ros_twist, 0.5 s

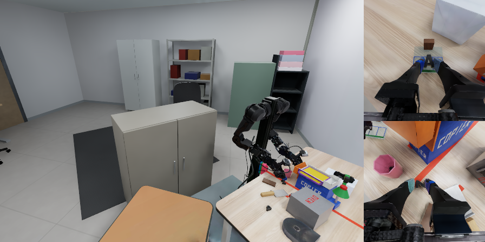R 219 -21 45, 52 48 -70, 68 -73 -1, 23. L 242 228 33, 68 47 -57, 57 -82 0, 21. Camera 590 -1112 843, -76 52 -39, 56 83 0

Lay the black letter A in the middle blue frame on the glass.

right_twist: {linear: {x: 0.000, y: 0.000, z: 0.000}, angular: {x: 0.00, y: 0.00, z: 0.00}}
right_gripper: {position: 0.024}
left_twist: {linear: {x: -0.001, y: 0.000, z: -0.020}, angular: {x: 0.00, y: 0.00, z: 0.00}}
left_gripper: {position: 0.014}
